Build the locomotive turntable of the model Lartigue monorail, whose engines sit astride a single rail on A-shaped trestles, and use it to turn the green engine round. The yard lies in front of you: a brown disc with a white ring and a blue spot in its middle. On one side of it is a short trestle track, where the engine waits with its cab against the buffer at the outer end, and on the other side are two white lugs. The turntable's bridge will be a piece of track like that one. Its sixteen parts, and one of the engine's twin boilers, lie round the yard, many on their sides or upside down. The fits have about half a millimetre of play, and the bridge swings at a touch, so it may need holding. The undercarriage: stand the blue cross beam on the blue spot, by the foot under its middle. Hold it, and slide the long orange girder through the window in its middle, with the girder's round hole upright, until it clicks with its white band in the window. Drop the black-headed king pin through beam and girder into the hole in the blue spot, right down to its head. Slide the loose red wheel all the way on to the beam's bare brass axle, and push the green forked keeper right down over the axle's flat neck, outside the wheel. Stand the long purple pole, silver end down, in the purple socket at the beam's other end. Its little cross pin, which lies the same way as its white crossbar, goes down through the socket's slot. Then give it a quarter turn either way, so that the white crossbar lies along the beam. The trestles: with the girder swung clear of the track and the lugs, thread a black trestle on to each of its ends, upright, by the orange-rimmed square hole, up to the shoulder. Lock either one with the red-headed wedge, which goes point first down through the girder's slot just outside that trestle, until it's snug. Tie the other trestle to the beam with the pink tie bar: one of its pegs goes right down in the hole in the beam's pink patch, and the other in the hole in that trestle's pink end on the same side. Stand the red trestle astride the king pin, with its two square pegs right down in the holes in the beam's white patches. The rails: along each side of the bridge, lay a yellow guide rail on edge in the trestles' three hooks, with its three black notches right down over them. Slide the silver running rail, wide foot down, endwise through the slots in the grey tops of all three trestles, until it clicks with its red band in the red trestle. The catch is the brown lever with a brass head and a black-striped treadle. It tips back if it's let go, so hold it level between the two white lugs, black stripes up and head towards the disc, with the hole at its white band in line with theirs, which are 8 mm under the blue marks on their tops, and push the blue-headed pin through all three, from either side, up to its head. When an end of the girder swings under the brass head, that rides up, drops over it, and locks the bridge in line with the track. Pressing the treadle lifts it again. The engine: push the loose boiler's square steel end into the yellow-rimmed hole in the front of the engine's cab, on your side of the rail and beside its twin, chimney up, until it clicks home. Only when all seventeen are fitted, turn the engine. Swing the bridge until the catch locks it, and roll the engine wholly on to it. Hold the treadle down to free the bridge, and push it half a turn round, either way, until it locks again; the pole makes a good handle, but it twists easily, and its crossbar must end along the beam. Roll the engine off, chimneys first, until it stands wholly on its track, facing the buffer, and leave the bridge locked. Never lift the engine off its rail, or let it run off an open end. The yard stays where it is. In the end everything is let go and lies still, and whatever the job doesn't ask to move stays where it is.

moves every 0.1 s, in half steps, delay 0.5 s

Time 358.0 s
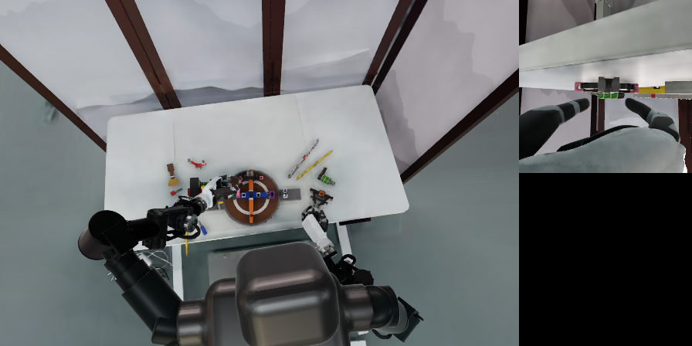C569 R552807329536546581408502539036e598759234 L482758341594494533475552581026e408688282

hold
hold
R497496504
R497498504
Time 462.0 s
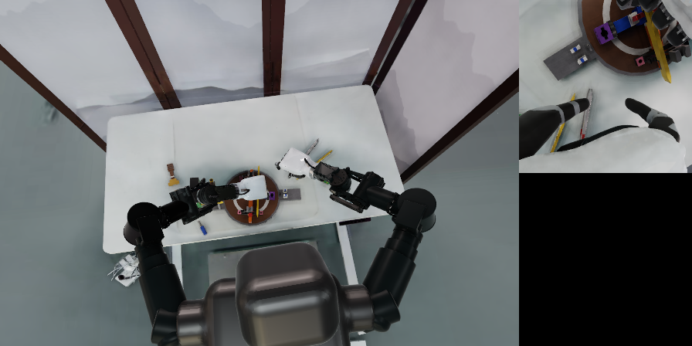C569 R521775356482598500412484544036e600705301 L496790339502600501600498501005e421711294

hold
hold
hold
hold
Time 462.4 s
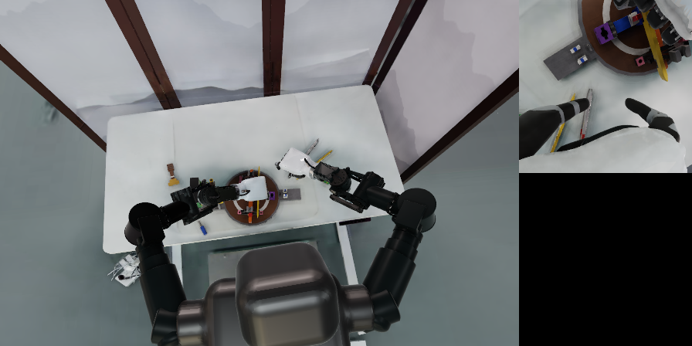C569 R521775356482598500412484544036e600705301 L496792339502600501600498501005e421712294

hold
hold
hold
L498504498
L498508498
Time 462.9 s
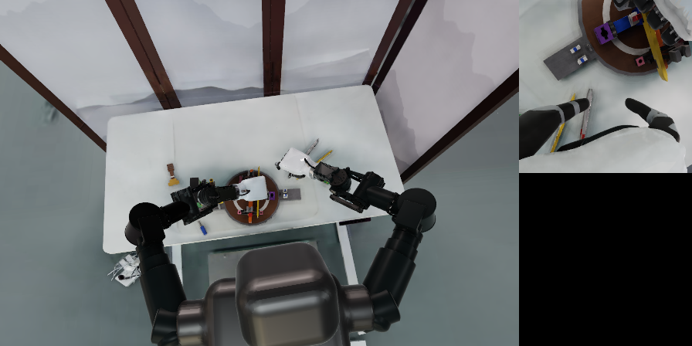C569 R521775356482598500412484544036e600705301 L496792339502600501600498501005e422712294

L498512500
L500512502
L500510500
L500510500
L500506502
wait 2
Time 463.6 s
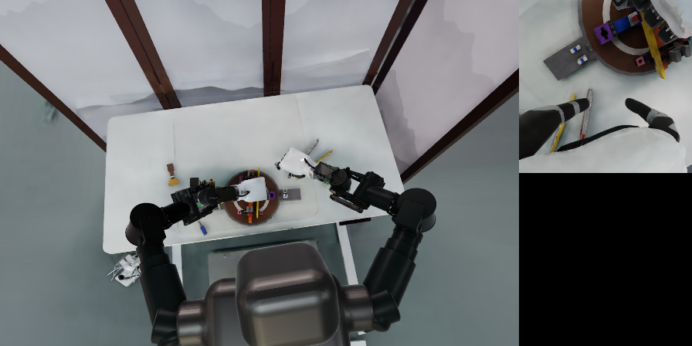C569 R521775356482598500412484544036e600705301 L496794339501600501600499501005e422713294

hold
L502502500
L502506500
L500508498
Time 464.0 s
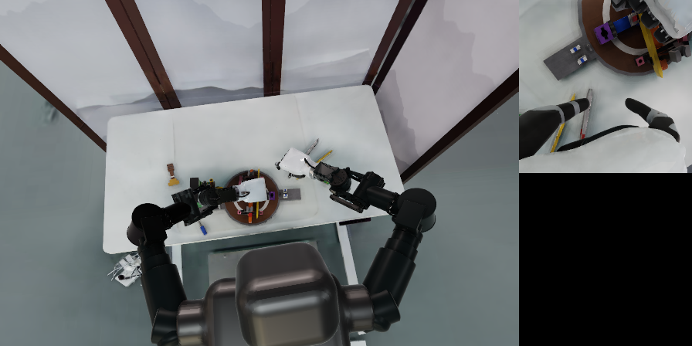C569 R521775356482598500412484544036e600705301 L495796339501600501600499501005e422714294

L500508498
L500504500
hold
hold
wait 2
